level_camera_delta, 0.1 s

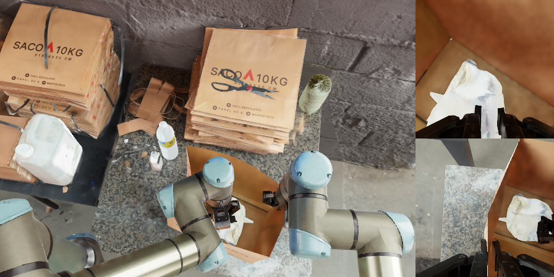R 202 963 222, 0 100 1, -99 0 11, 10. L 30 1136 224, 1 99 -17, -99 -2 -16, 21. Camera 1254, 0 92 40, 100 0 0

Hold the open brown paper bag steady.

R500500500500500500490 L468512499498502513484
